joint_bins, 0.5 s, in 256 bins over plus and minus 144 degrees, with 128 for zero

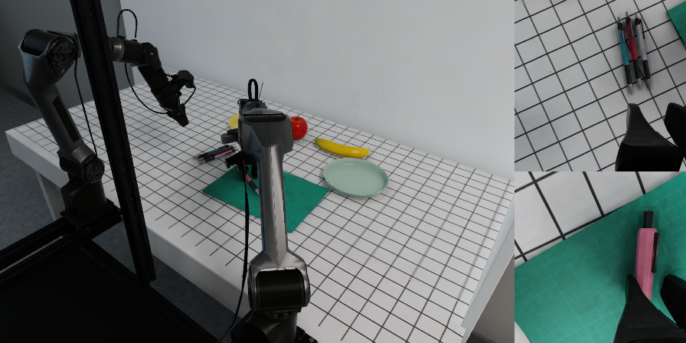R joints 45 134 -109 2 58 -21, 356 69 20, 8 19 -98, 91 -42 -1, 28. L joints 6 81 -55 -14 49 39, 321 291 139, 38 -17 -91, -41 -91 0, 27. Camera -351 -530 668, 64 51 -56, 63 -78 1

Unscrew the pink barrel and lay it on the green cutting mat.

128 128 128 128 128 128 70 128 128 128 128 128 128 69
